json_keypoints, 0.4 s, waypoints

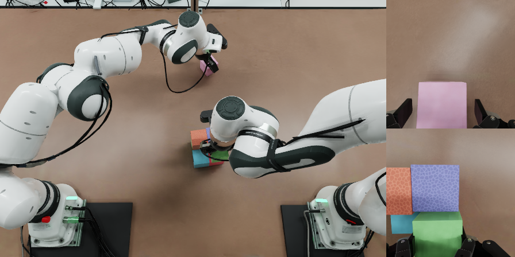R 179 -84 112, -2 -1 -100, 16 -99 0, 59. L 619 -57 39, 17 -25 -95, -83 -55 0, 89. Camera -86 7 1022, 36 1 -93, 1 -100 0
{"right": {"points": [180.8, -82.9, 231.8, 172.5, -45.0, 111.6, 184.8, -122.6, 112.0]}, "left": {"points": [599.2, -26.9, 153.8, 573.5, -87.1, 39.4, 664.5, -26.8, 39.3]}}

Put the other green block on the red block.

{"right": {"points": [182.5, -78.2, 219.9, 179.3, -59.1, 100.0, 185.4, -96.8, 99.9]}, "left": {"points": [600.4, -28.4, 155.2, 574.0, -87.3, 40.3, 665.0, -27.0, 40.3]}}
